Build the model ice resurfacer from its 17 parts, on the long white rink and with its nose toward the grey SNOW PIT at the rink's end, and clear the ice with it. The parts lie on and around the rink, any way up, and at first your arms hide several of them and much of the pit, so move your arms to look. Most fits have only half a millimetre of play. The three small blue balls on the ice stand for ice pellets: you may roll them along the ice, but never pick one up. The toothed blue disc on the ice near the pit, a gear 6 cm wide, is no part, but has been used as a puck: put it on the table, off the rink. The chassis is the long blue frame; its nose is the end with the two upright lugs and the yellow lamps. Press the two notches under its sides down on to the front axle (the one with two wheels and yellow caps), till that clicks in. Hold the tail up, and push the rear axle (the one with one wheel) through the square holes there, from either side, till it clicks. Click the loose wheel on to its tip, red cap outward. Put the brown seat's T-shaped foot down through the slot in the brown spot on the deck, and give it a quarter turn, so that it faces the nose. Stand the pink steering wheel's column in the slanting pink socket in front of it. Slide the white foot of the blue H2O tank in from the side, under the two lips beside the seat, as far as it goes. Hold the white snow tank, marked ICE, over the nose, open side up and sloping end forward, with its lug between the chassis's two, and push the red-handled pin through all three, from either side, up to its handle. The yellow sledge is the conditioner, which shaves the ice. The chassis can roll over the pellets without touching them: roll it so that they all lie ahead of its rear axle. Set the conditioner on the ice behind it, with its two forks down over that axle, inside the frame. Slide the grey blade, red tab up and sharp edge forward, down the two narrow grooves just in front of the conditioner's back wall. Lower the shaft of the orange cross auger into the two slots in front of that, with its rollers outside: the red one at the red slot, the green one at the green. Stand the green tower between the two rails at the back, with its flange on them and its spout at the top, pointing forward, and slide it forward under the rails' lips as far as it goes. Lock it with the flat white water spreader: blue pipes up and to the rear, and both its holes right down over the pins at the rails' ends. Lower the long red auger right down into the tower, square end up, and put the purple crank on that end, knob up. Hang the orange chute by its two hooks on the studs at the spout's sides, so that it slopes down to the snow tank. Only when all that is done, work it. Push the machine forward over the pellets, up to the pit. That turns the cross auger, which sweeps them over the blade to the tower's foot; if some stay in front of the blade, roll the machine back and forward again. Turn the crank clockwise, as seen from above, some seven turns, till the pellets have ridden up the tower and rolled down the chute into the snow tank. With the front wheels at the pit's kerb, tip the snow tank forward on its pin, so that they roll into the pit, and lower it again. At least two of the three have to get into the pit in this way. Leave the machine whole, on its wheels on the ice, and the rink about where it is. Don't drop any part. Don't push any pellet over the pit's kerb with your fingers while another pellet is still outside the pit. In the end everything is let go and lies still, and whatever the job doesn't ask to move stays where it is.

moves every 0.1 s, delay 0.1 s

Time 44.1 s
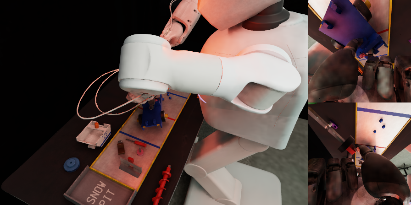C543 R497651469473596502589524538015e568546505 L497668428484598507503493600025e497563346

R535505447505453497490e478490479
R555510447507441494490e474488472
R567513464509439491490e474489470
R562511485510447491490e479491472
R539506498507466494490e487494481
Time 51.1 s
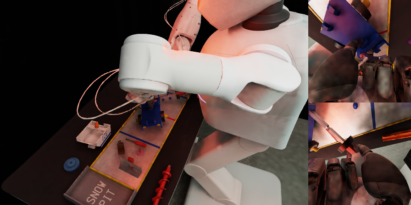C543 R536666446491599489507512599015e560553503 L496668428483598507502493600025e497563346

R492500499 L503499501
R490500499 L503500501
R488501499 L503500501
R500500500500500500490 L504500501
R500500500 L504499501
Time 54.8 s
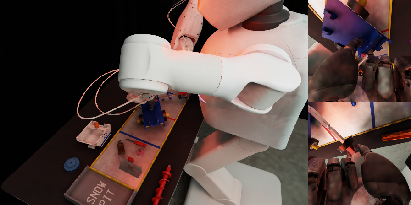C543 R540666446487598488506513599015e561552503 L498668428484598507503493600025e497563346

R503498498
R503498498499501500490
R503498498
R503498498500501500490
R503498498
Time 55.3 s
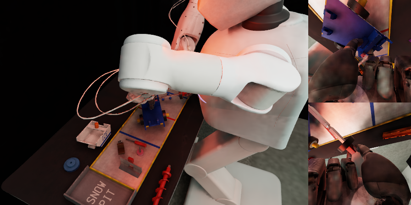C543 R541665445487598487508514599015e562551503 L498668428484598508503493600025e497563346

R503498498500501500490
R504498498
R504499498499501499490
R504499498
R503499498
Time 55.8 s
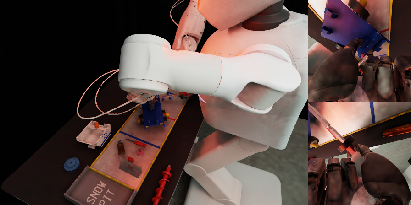C543 R542665444487598487510514599015e562550503 L497668428484598507503493600025e497563346

hold
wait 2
L499500501500501498490
R500499499499501500490 L498500501500503497490
R500498499 L498500501500504498490
R499499500499501499490 L498501501500504498490
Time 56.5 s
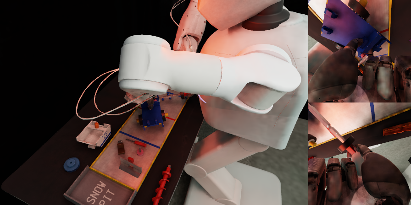C543 R542664443487598487510515598015e563550504 L496668429487599508506493600025e497564347

hold
R500500500 L499501501500502498490
R500499500 L498501502500503497490
R499499500499501499490 L497501502500504497490
Re504504505 L497501501500504498490
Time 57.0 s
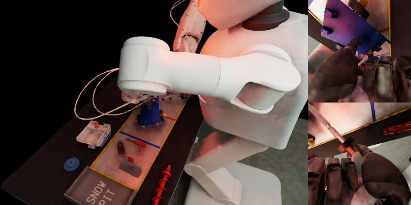C543 R542664443488598486511515598015e563550504 L495668429491599509511492599025e497565348

Re505504505
R500499500 L499501501500502498490
R499499500499501499490 L498501502499503497490
R499499499 L498501501499504497490
R500499499499501499490 L498501501500504498490
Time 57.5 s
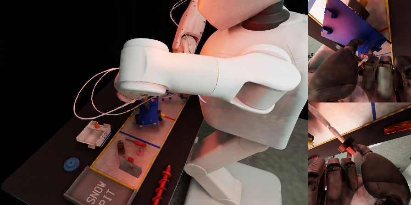C543 R542663443489598485513517598015e564551505 L494669430496600509517492598025e496567350

hold
L499501501500502498490
R499499500 L498501502500503497490
R499499500499501499490e505504506 L498502502500504497490e500500511
R499498500e506505507 L499502502499504497490e500499513
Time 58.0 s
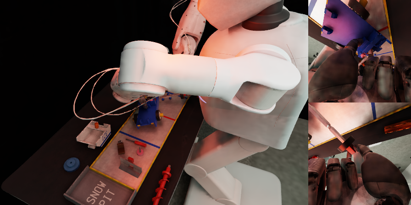C543 R542663443490598484514518597015e564551505 L493669431500600510522490597025e496569352

hold
hold
hold
hold
hold
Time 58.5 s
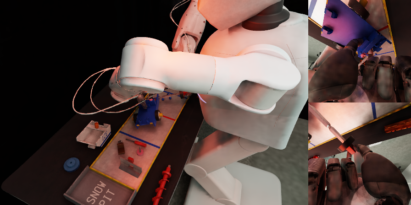C543 R541663443490598483514518597015e565552507 L492669431501600509523491597025e496569354

hold
hold
R499501500499501500490
R497502500
R496501500
R497501500
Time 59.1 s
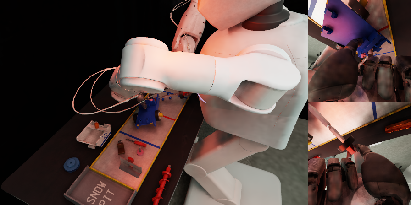C543 R540663443490598483515519597014e565553507 L493669431502600509523491597025e496569354

R497501500
R498501500
R498501500e504506505
R497501500e504506505
R497502501
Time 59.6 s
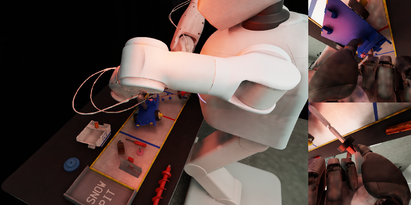C543 R539663443490598483515519597014e565554507 L492669431502600509523491597025e496569354

R497502501
R497501500
R498500500
R498501500
R497501500
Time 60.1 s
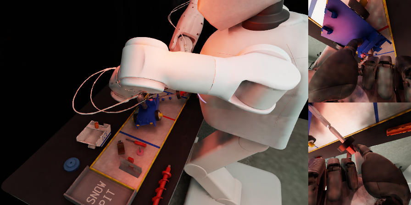C543 R537664444490598483515519597014e565555507 L492669431502600509523491597025e496569354

R497501500
R497501500
R497501500e502505503
R498501500e503505504
R497501501
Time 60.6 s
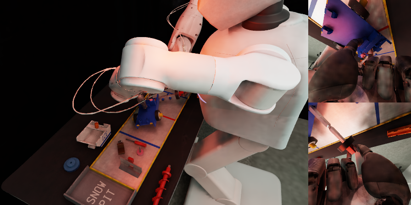C543 R536665444490598483515519597014e564556507 L492670431502600509523491597025e496569354

R497501501
R497502500
R496502500
R496501501
R500500500
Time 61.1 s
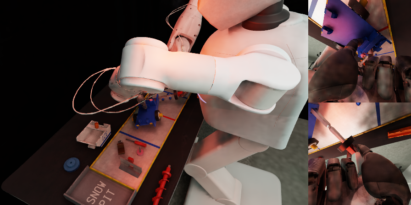C543 R535665444490598483515519597014e564557507 L492670431501600508523492597025e496569354

R500500500
hold
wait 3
R499501500
R499503500500499501490
R499503500
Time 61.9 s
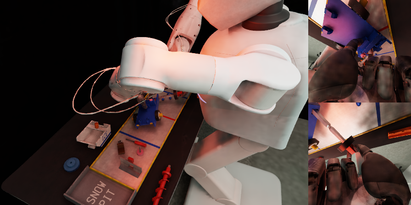C543 R534666444490598483514519597014e564558507 L492670431501600508523491597025e496569354

R497501500
R497501500
R497501500
R496501500
R497501500
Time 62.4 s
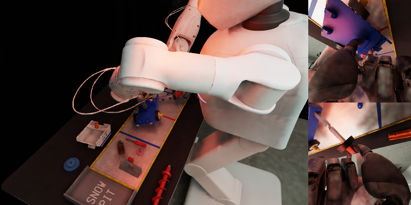C543 R533666444490598483514519597014e563558507 L492670431501600508523491597025e496569354

R498501500
R497501500
R497501500
R497501500
R496501500
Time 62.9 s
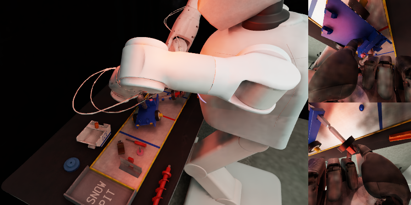C543 R532667444489598483514519597014e562559506 L492670431501600509523491597025e496569354

R497501500e502504503
R498501500e503504503
R497501500
R496501500
R496501500
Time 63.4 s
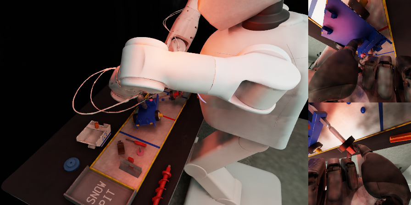C543 R530667444490598483514519597014e562560507 L492670431501600509523491597025e496569354

R497501500
R498500500
R497500500
R496501500
R497501500
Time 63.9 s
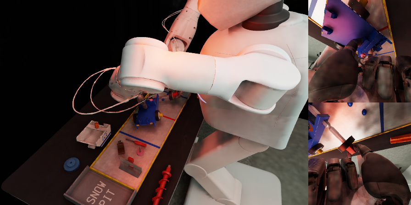C543 R529668444490598483514519597014e561561506 L492670431501600509523491597025e496569354

R500500500
R500500500
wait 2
R499501500
R498502500500500502490
R498502500
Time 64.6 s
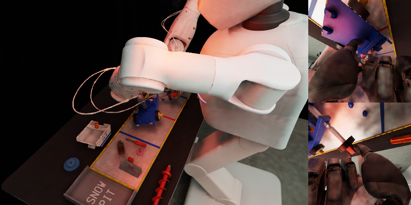C543 R528668445488598483513519597014e561561506 L492670431502600508523491597025e496569354

R498501500
R497501500
R496501500
R496501500
R496501500
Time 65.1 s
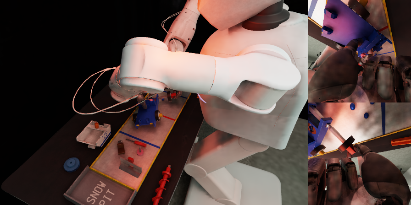C543 R527669445488598483513519597014e560562506 L492670431501600508523491597025e496569354

R497501500
R498501500
R498501500e502504502
R498500500
hold
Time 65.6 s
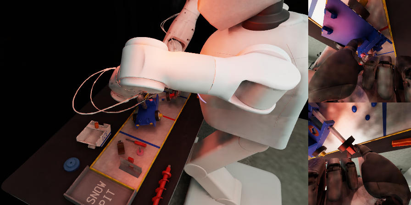C543 R525669445488598483513519597014e560563506 L492670431501600509523491597025e496569354

hold
hold
R497501501
R494502501
R495502500500499501490
R495502500
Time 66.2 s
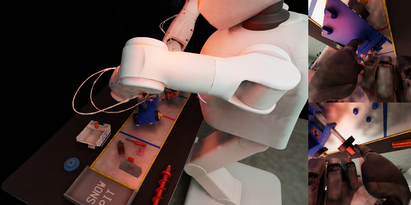C543 R524670445487598483513519597014e559564505 L492670431501600509523491597025e496569354

R494501500
R495501500
R496501500
R496501500
R496501500
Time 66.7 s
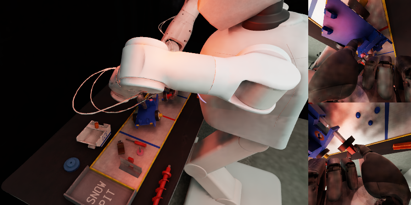C543 R522671445487598483513519597014e558564505 L492669431501600509523491597025e496569354

R496501500
R496501500
R496501500
R496501500
R496501500
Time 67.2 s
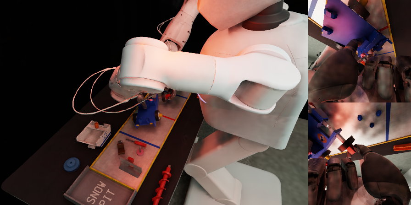C543 R520671445487598483513519597014e557565504 L492669431501600509523491597025e496569354

R496500500
R496500500
R496501500
R496501500
R497500500
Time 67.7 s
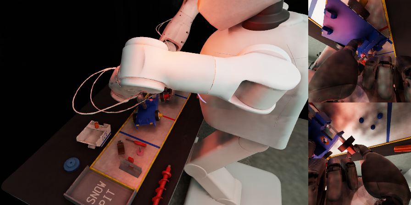C543 R518672446487598483513519597014e556566503 L492669431501600509523491597025e496569354

R498500500
hold
hold
hold
R498500500
R497501500
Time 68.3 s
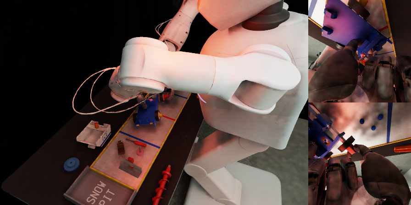C543 R518672446487598483513519597014e556566503 L492669431501600509523491597025e496569354

R496501500
R496501501500499500490
R496501501
R497500500
R497500500
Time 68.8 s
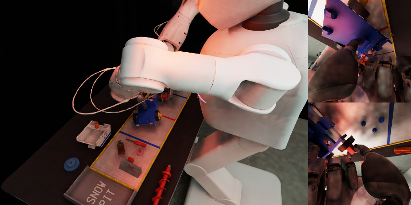C543 R516672446487598482512519597014e555567502 L492669431501600509523491597025e496569354

R497501500
R496501500
R496501501
R497501500
R496501500
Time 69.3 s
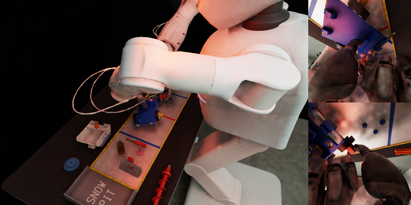C543 R515673446488598482511519598014e554567501 L492669431501600508523491597025e496569354

R496500501
R497500501
R497500500
R498500500
R500500500500500500490
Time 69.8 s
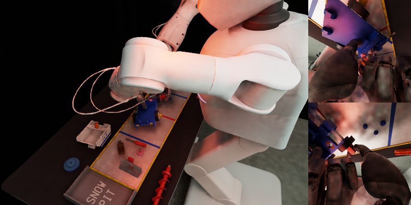C543 R514673446488598482511519598014e554568501 L492670431501600508523492597025e496569354

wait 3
R500500500500500500517
R500500500500500500517
R499500500500500500513
L498499500
hold
hold
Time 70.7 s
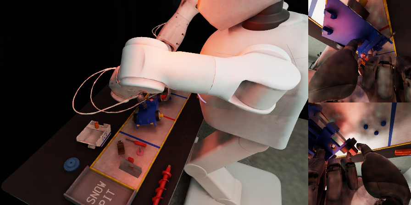C543 R514673446488598482511519598027e554567501 L493669431502600508524491597025e496569354

hold
R503485503
R504471505
R501466505500501500507
R500466502500501500507
R499481501
R499496501
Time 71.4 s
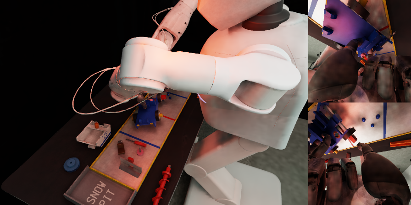C543 R515658447488598482511519597033e559558503 L492669431502600509524491597025e496569354

hold
hold
R498500502499503500500e503502503
R494502507496512497500e510510511
R489504514491524494500e519520521
R488508527488535491500e530528527
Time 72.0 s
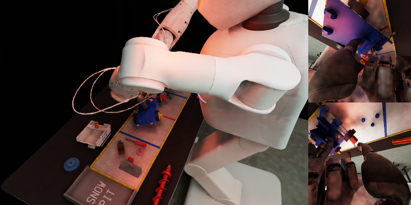C543 R512659450489597478530525592033e565562508 L492669431502600509524491597025e496569354

R489512543486543487500e541532530
R496517559484547484500e549533528
R508521574484549482500e557530524
R522524584485549481500e562524518
R535524588486547482500e562517512
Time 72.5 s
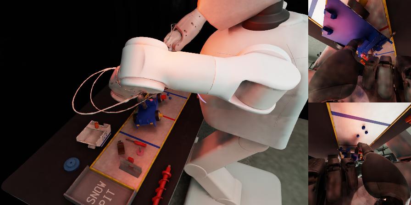C543 R513668484489591459595522524033e589576520 L492669431502600509524491597025e496569354

R543520583488542484500e557509506
R545515572490535487500e548503501
R540510556493527490500e537500499
R526505532496516494500e522499499
R509501512498506498500e508499499
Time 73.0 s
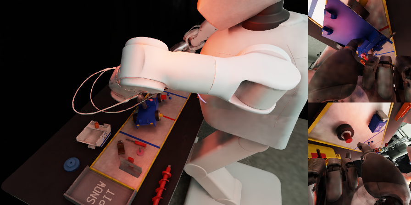C543 R532675517483586453594500466033e611579523 L492669431502600509524491597025e496569354

R501500502
hold
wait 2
L501501502500501502490e500499502
L504502505500502505490e501495506
L509502509499504509490e502490512
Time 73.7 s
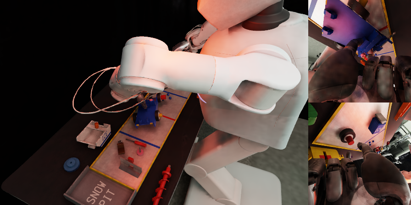C543 R533675518483586452594499465033e613579523 L493670432498600509525492597025e497567356

L512502512499506513490e504486517
L515502513501508516490e506483521
L516501514502509518490e508481524
L517499513503511518490e510480525
L518497512505512518490e512481524
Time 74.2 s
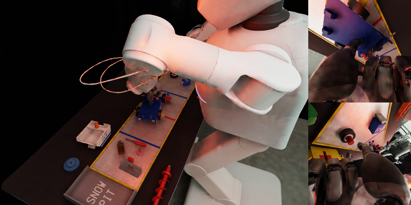C543 R533675518483586452594499465033e613579523 L501670439470594514540499591025e500559366

L518495511506512516490e513482523
L519494508506512514490e513483521
L517494505506510511490e512486517
L513495504505508508490e509490513
L508497502503505505490e506495508
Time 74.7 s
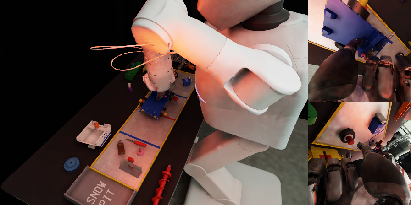C543 R533675518483586452594499465033e613579523 L509667443453582531557501582025e506551376

L503499500e502498503
hold
hold
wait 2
R500506499500499500500
R499512497500497500500
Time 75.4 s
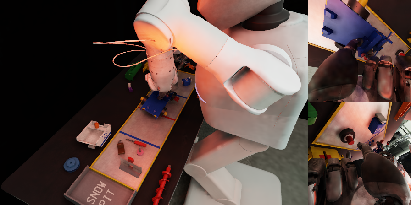C543 R532676518483586452594499465033e612580523 L510667443452581533558501581025e507550377

R499514496500497500500
R500512497500498500500
R500512497500497499500
R500513497500497499500
R500509497
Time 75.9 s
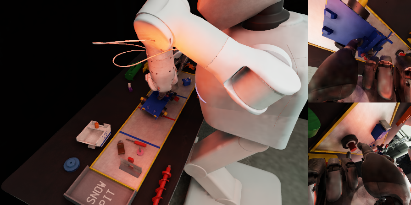C543 R532683516486586451595499470033e607583523 L510667443452581533559501581025e507550377

R500504499500499500466
R500501500500499500466
R500500499500500500484
R500500500500500500484
R501501500500500500484
